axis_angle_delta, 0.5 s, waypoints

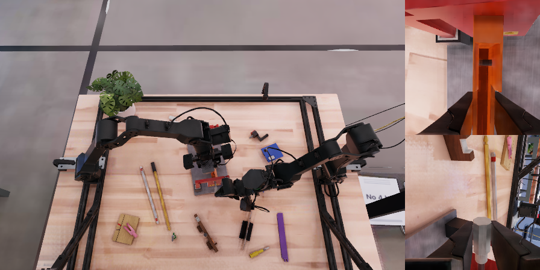R -89 -37 94, -13 85 -51, -8 50 86, 13. L 22 -17 75, -21 -28 -94, -17 96 -24, 14. Camera -303 8 1029, 43 1 -90, 1 -100 -1

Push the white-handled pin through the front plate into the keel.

right position: 0.8 0.2 0.2; rotation: 0.56 -0.68 0.47 0.2; gripper: 0.0
left gripper: 0.0
